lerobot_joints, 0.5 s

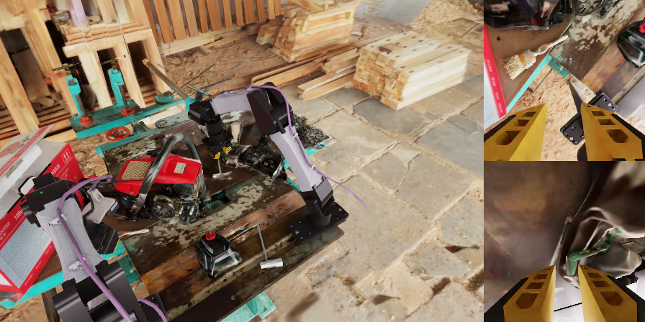R joints 19 131 105 -61 13 17, 437 -194 37, 12 -19 -98, 3 -98 19, 26. L joints 7 49 50 -79 16 51, 145 285 162, 23 -24 -94, -71 -71 0, 42. Camera -432 224 837, 65 -38 -66, -51 -86 0
{"right_j1.pos": 19.4, "right_j2.pos": 131.4, "right_j3.pos": 104.6, "right_j4.pos": -60.7, "right_j5.pos": 12.5, "right_j6.pos": 16.9, "right_grip.pos": 28, "left_j1.pos": 7.5, "left_j2.pos": 49.1, "left_j3.pos": 49.7, "left_j4.pos": -78.5, "left_j5.pos": 15.5, "left_j6.pos": 50.7, "left_grip.pos": 45}

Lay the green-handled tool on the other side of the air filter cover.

{"right_j1.pos": 19.8, "right_j2.pos": 131.5, "right_j3.pos": 104.8, "right_j4.pos": -62.7, "right_j5.pos": 14.9, "right_j6.pos": 18.1, "right_grip.pos": 27, "left_j1.pos": 7.5, "left_j2.pos": 49.1, "left_j3.pos": 49.7, "left_j4.pos": -78.5, "left_j5.pos": 15.5, "left_j6.pos": 50.7, "left_grip.pos": 45}
